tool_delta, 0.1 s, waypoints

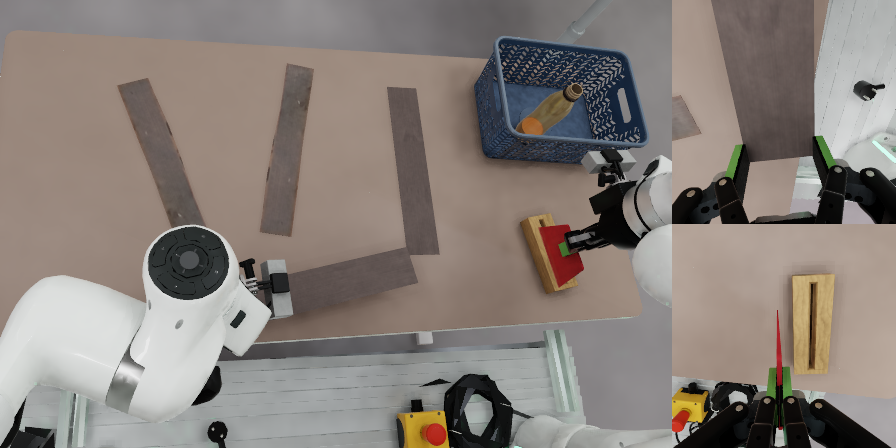R 562 727 236, -3 100 0, 98 3 22, 4. L -43 781 111, 0 100 0, 28 0 -96, 64. Camera 857, 19 93 32, 98 -20 0

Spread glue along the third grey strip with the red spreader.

R511544509502500501496 L464479500500500475460
